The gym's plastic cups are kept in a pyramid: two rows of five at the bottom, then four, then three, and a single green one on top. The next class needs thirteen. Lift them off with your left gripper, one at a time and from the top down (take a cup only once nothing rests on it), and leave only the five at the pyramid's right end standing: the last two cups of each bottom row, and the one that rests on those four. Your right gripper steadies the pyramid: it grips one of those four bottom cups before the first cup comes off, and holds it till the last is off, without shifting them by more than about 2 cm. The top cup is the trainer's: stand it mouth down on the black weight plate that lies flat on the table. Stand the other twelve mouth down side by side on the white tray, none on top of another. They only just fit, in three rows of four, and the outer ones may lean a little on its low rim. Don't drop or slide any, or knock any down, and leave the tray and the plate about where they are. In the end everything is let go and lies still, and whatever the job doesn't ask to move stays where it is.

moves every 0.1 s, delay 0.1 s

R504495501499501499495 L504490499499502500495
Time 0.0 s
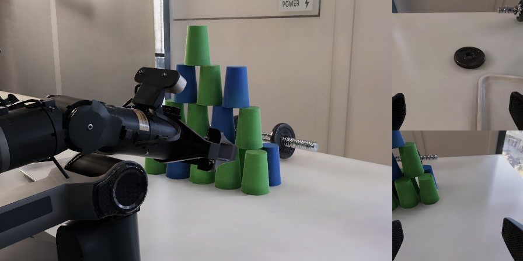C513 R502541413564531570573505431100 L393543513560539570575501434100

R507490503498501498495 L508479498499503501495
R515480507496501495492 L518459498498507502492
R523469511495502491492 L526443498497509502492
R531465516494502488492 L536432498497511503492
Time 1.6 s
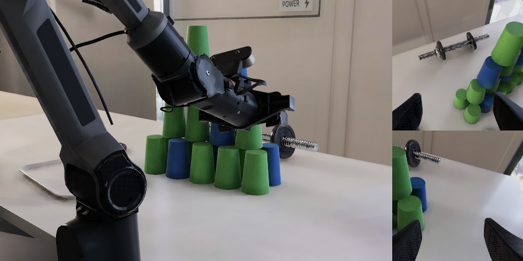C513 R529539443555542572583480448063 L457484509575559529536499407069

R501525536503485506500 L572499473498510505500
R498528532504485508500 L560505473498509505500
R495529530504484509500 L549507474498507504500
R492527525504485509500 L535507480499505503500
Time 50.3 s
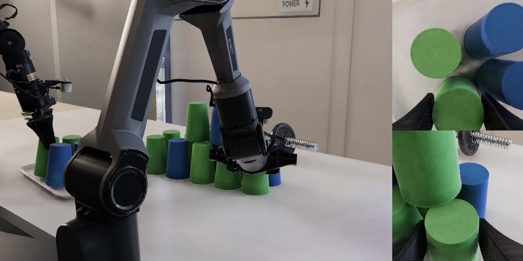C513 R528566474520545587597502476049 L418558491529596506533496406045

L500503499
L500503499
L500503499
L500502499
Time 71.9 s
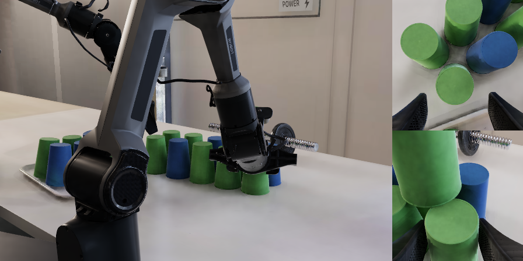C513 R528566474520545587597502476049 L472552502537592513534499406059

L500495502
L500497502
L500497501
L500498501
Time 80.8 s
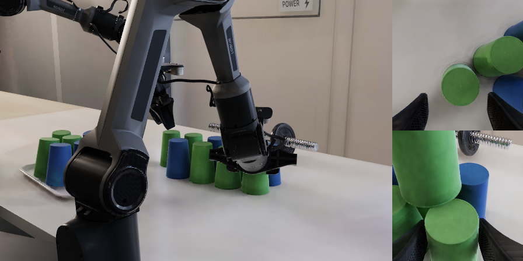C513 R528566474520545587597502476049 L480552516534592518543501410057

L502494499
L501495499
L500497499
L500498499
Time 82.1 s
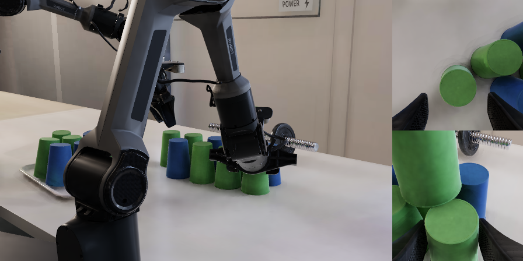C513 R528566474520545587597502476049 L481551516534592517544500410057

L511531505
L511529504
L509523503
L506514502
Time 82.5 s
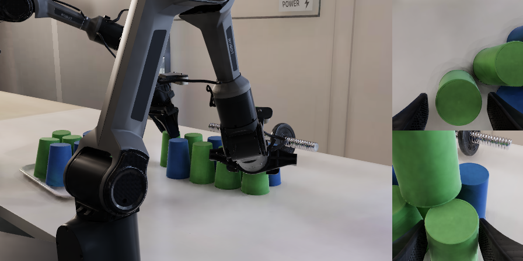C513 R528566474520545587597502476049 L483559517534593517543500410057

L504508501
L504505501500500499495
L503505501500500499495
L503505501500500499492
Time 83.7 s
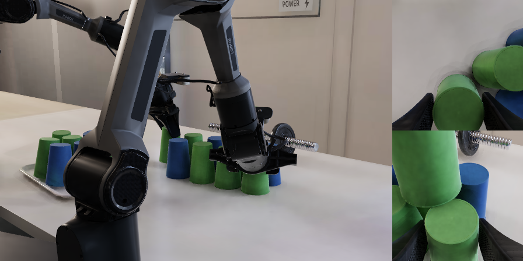C513 R528566474520545587597502476049 L483552517536592517543500410046

L438436508503497497500
L421454509503495499500
L413468508503494499500
L410478508503492499500
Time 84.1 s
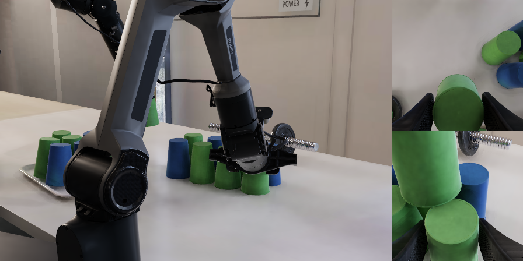C513 R528566474520545587597502476049 L465534519539590521546501411046

L411483509503491498500
L423492508503491498500
L433501506502493499500
L458511503501496499500
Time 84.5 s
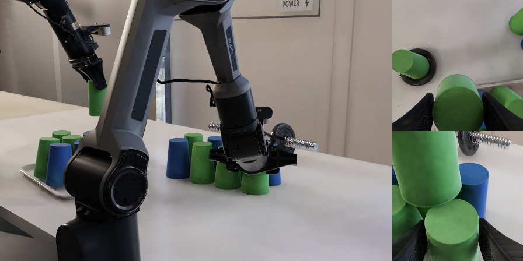C513 R528566474520545587597502476049 L435530522538588528555503417046

L477517501
L492512500
L496506500
L498500501
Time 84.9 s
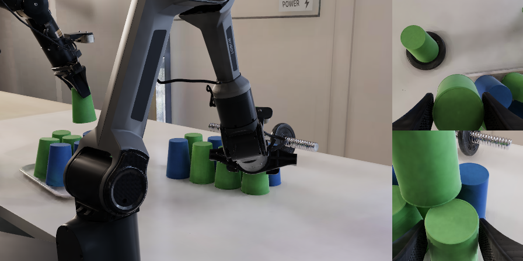C513 R528566474520545587597502476049 L429534522538588528556502417046

L498499501
L497499500
L497499500
L497500500
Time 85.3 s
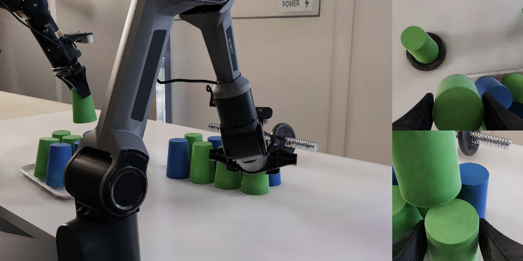C513 R528566474520545587597502476049 L429534522538588528556502417046

hold
hold
hold
hold
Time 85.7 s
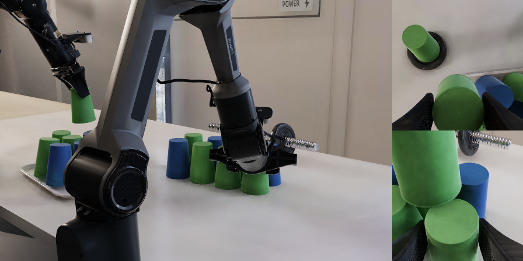C513 R528566474520545587597502476049 L429534522538588529556502417046

L501508500
L501517499
L501533498
L501546497
L502549496
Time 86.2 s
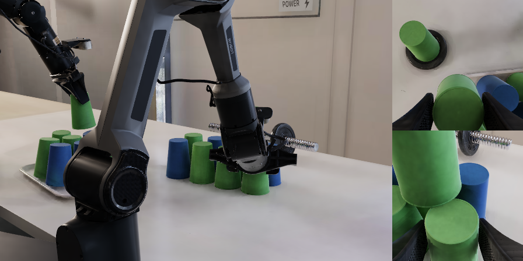C513 R528566474520545587597502476049 L428540522539587529557502418046

L502545496
L503534497
L503527498
L503521499
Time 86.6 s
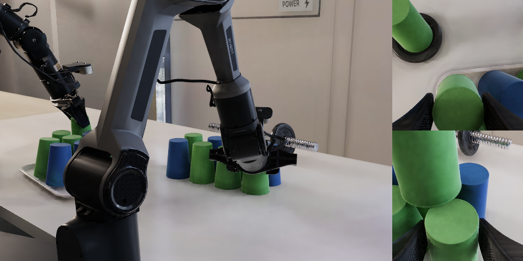C513 R528566474520545587597502476049 L428553521539588529557502418046

L502517499
L501512498
L501508498
L500505498
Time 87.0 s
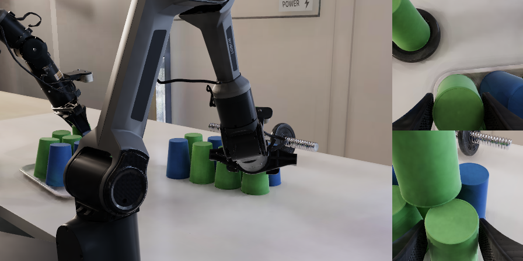C513 R528566474520545587597502476049 L429557521539587529558502418046

L500504498
L500504498
L500504498
L500504498
L500503499
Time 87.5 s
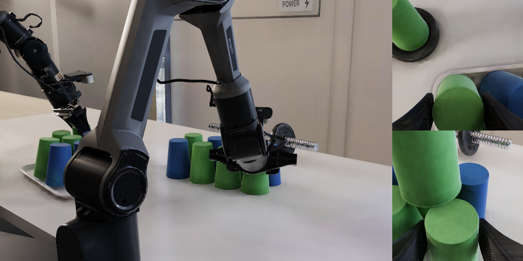C513 R528566474520545587597502476049 L429558521539588529557502418046

hold
hold
hold
L500500500500500500514
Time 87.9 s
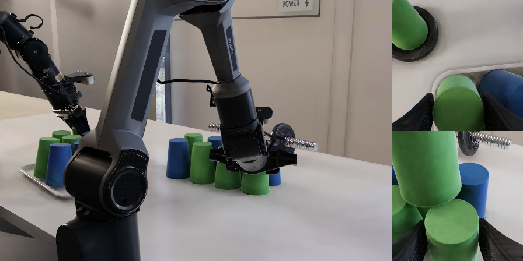C513 R528566474520545587597502476049 L429558521538588529557502418046

L500500500500500500508
L499486500
L499473501
L521464490499506501505
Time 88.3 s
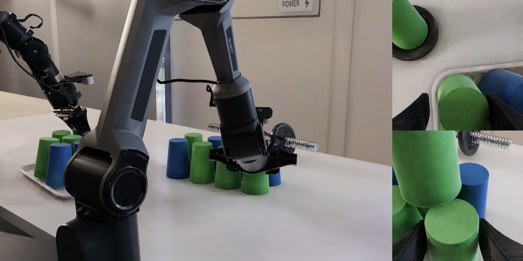C513 R528566474520545587597502476049 L428557520538588529557502418055

L545460480499512501505
L564469469498515501500
L570481464497516503500
L571491463496514504500
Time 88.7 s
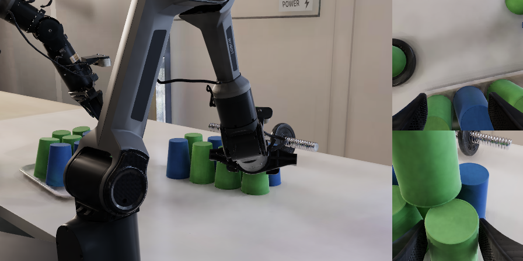C513 R528566474520545587597502476049 L446546513541589521544501410059

L572494463497513505500
L571496464497511504500
L569497465498510504500
L559500472498507503500
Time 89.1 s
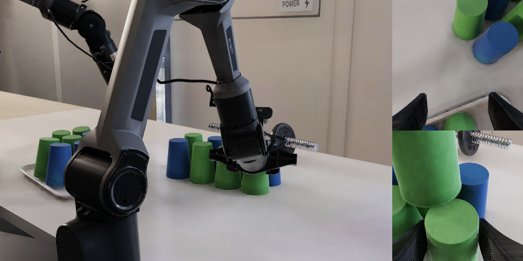C513 R528566474520545587597502476049 L471546501539591513530500405059

L550503477499505502500
L533507486499503502500
L520509494
L508505498
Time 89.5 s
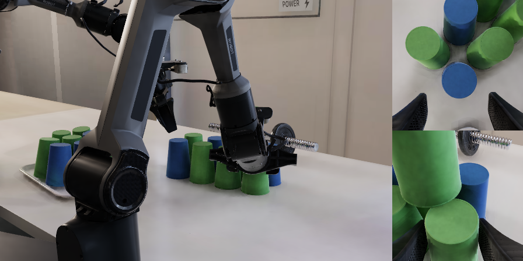C513 R528566474520545587597502476049 L484550494538592510525500403059

L503499500
L502494500
L502492500
L502493499
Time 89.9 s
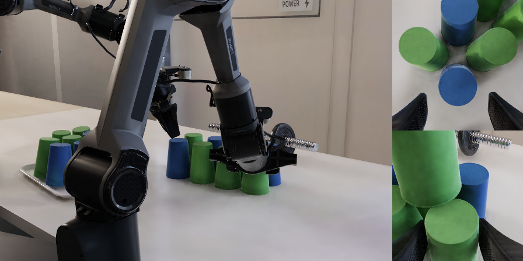C513 R528566474520545587597502476049 L485552494537592509525500403059

L501494499
L501495500
L500496500
L500497500
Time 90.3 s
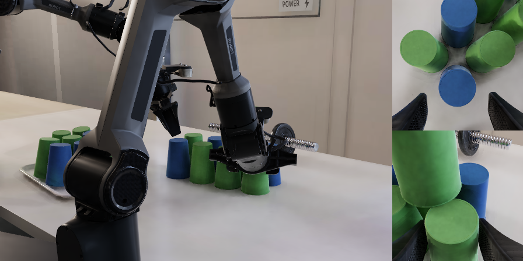C513 R528566474520545587597502476049 L486551494537592509525500403059

hold
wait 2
L503507500
L506515501
L509523502
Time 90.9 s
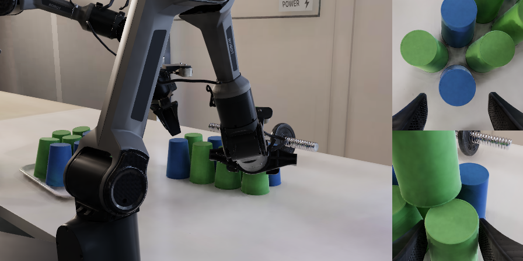C513 R528566474520545587597502476049 L486551494537593509525500403059

L512530503
L511527503
L509522502
L507512501
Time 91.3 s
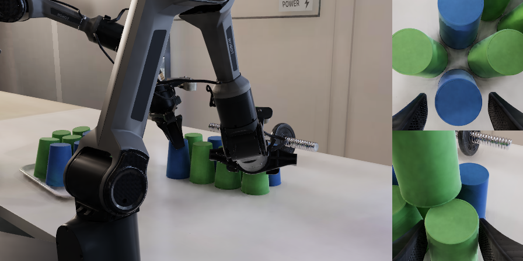C513 R528566474520545587597502476049 L488559495536593509525500403059

L505506501
L504503501500500498495
L504503501500500498495
L503503500500500499492
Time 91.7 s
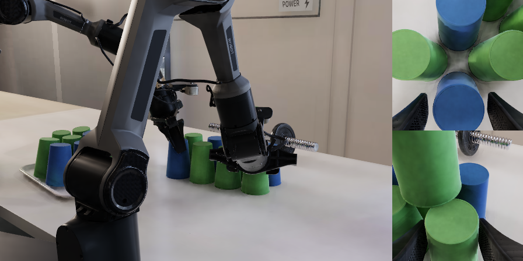C513 R528566474520545587597502476049 L489561495536593509525500403056

L502503500500500499492
L501503500500500499492
L501502500500500499492
L499492500500500500492
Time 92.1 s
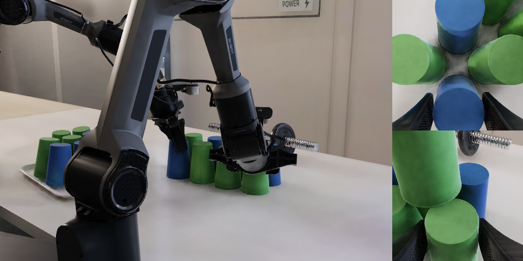C513 R528566474520545587597502476049 L490561495538592509525500403046

L497482500500500501495
L487459500500499502495
L479436500500498502506
L458429502500497502500
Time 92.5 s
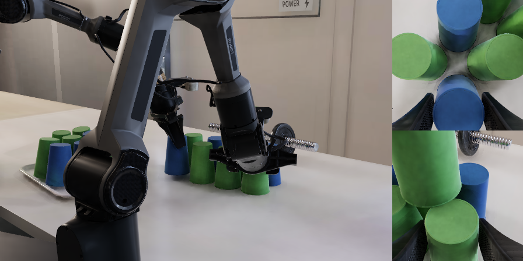C513 R528566474520545587597502476049 L488556495536593509525500403046

L440434505499496502500
L421455507499494504500
L411473507498493506500
L407488506498492507500
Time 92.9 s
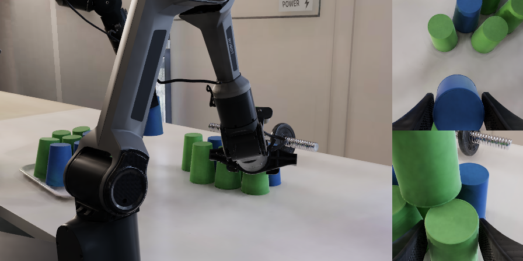C513 R528566474520545587597502476049 L466534496535593511530500405046

L406494506498491506500
L406497505497490506500
L406498504497489505500
L407498504497486505500
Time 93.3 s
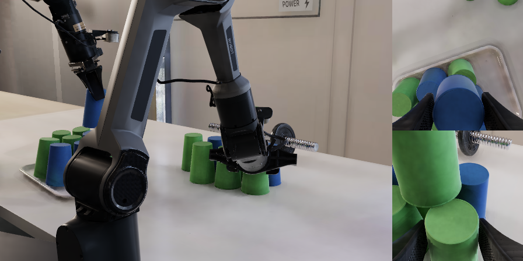C513 R528566474520545587597502476049 L437532498529595513539501408046

L407499503497485504500
L418502502498484504500
L428505501498485503500
L450510500498490502500
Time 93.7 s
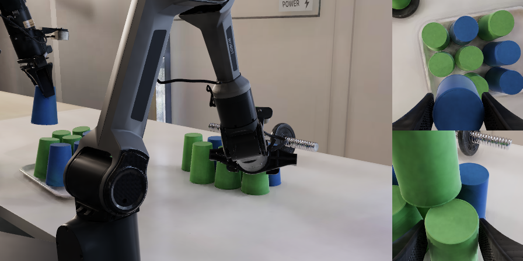C513 R528566474520545587597502476049 L410531500524596517554501416046

L467514500498495502500
L484511499
L492506498
L497502498
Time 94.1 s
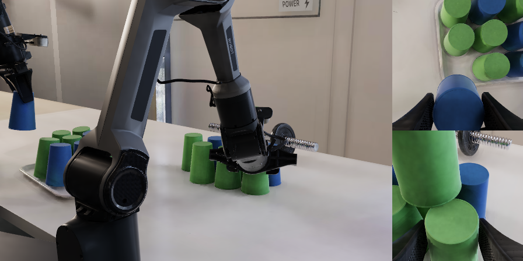C513 R528566474520545587597502476049 L403534500522596517558501419046

L498501498
L498501498
L498501498
L498501498
hold
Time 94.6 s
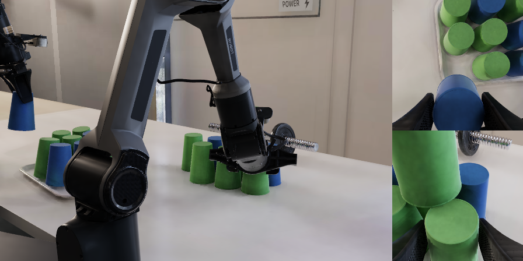C513 R528566474520545587597502476049 L402534500522596516558500419046

hold
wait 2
L502509501
L504517502
L509533505
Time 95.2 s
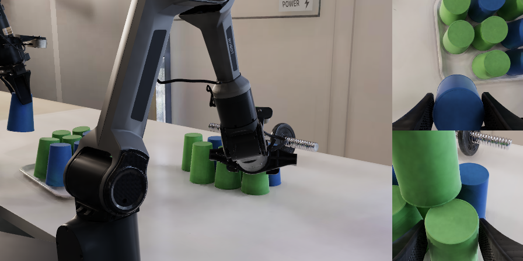C513 R528566474520545587597502476049 L402535500522596516558500419046

L514544508
L515545508
L515541508
L513531506
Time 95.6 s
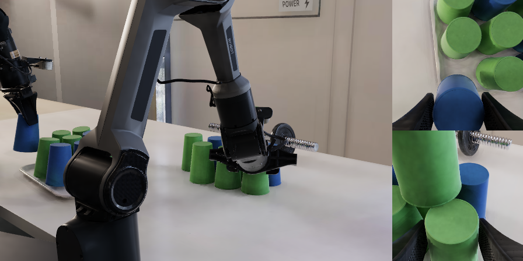C513 R528566474520545587597502476049 L404549502521596515558500419046

L511525505
L509518504
L507515503
L505509502
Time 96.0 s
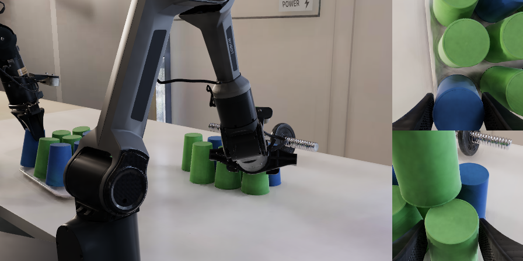C513 R528566474520545587597502476049 L407557503522596516558500419046

L504505500
L503503500
L503503499
L502503500
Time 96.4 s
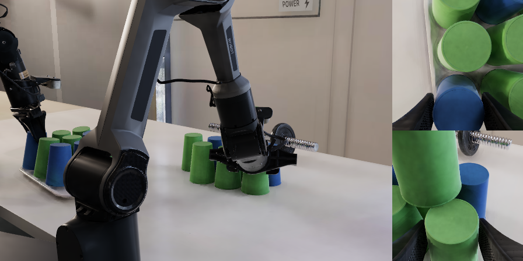C513 R528566474520545587597502476049 L407558504522596516558500419046

L502502500
L501502500
hold
hold
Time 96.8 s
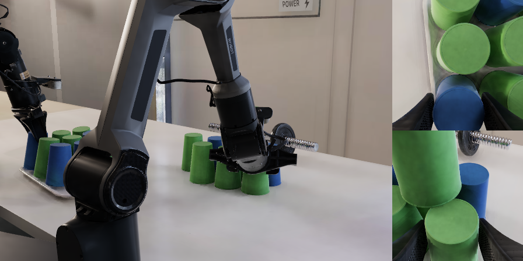C513 R528566474520545587597502476049 L408558504523596516558500419046

hold
hold
L499500500499499501514
L499500500499499501507
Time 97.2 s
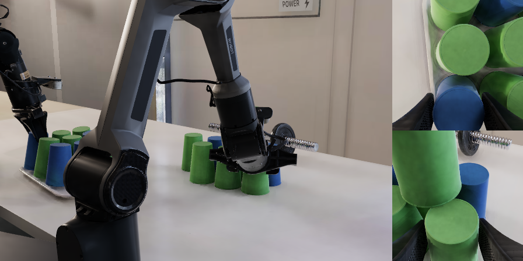C513 R528566474520545587597502476049 L408558504522596516558500419048

L499487500
L499473501
L523463502501504498506
L547459503501509497506
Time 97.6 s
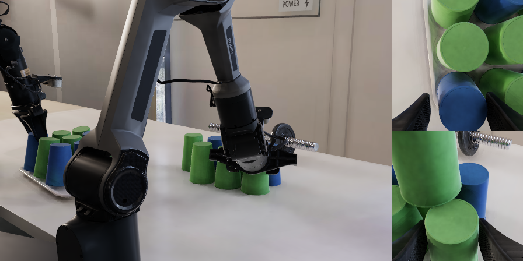C513 R528566474520545587597502476049 L408555503520597515559500419054

L569467504502511496500
L577477503502512496500
L580487502502511496500
L581490503503509496500
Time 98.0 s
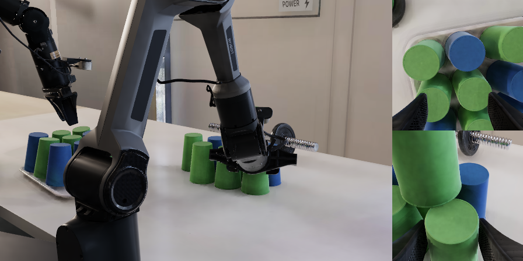C513 R528566474520545587597502476049 L429547504524596513549499413058

L583491504503508494500
L584490505504507493500
L584490506504506493500
L584489506504505493500
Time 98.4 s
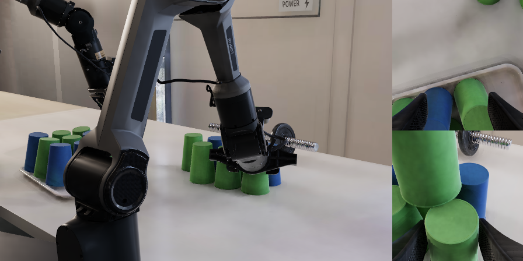C513 R528566474520545587597502476049 L455547505529595512541499409058

L580490505503505494500
L576492504502504495500
L564496504502503497500
L553499503502502498500
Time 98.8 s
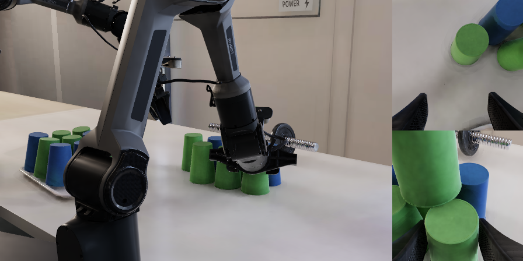C513 R528566474520545587597502476049 L482548507535593513537499407058

L534502503
L521504502
L510500502
L505494502
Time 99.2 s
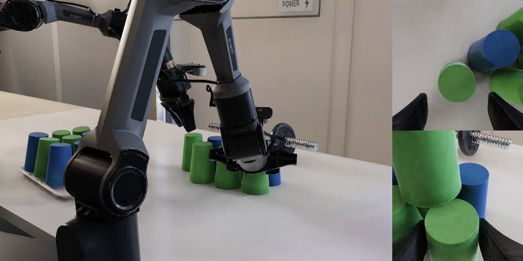C513 R528566474520545587597502476049 L493552507535593512535499406058

L503490501
L503488501
L503488501
L502488501
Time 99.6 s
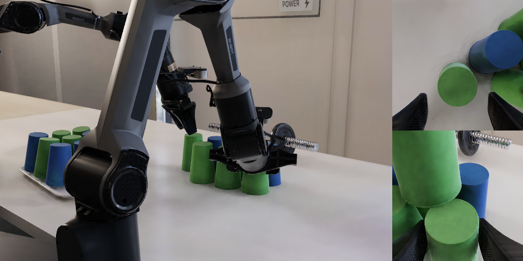C513 R528566474520545587597502476049 L494553507535593513535499406058

L502490501
L501492500
L501493500
L500495500
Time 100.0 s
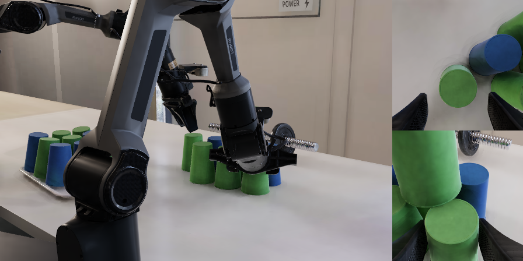C513 R528566474520545587597502476049 L494551507536592513535500406058

L500497500
hold
hold
hold
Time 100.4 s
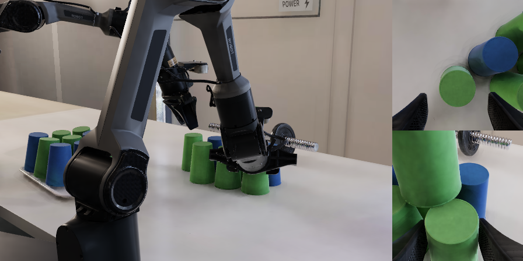C513 R528566474520545587597502476049 L494550507536592513535500406058

hold
L502509501
L505517502
L508526503
L510534503
L509531503
L508526502
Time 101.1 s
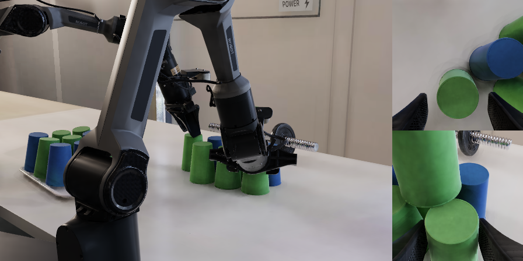C513 R528566474520545587597502476049 L496557508536592513535500406058

L505516501
L504510501
L503506501500500499495
L503506501500500499495
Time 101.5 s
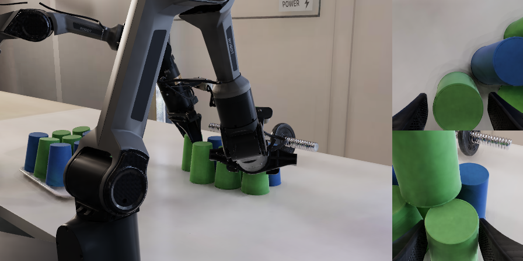C513 R528566474520545587597502476049 L497560508536592513535500406057

L503506501500500499492
L502506501500500500492
L501506500500500500492
L500504500500500500492
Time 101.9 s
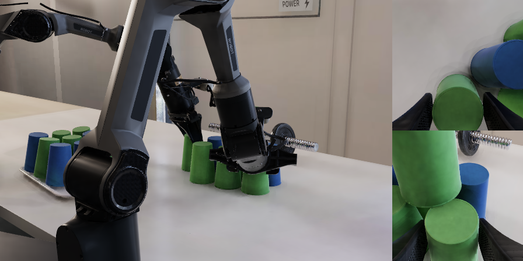C513 R528566474520545587597502476049 L498561509536592513535500406047

L500493500500500500492
L498483500500500501495
L490462494500505500495
L482443488500509499506
